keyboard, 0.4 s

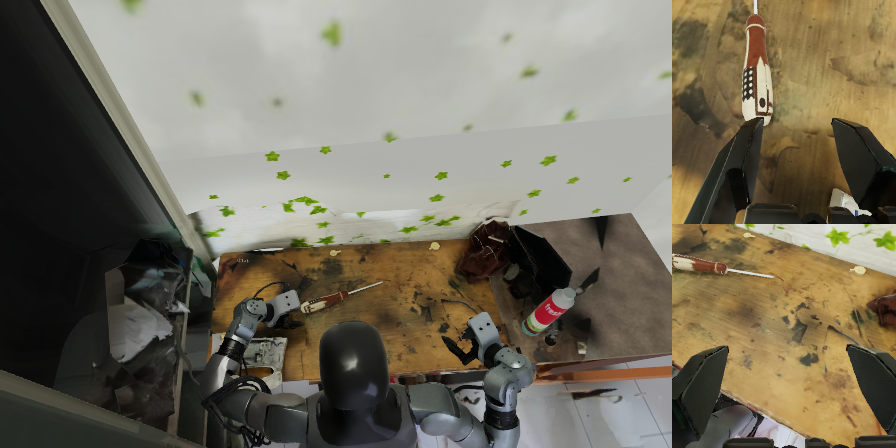R 286 959 337, -42 58 70, 87 3 50, 82. L -115 1065 417, 67 71 21, 27 3 -96, 47. Camera 1145, -1 83 56, 100 1 0

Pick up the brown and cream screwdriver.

L> d20 f11 w23 k2 q3 j2
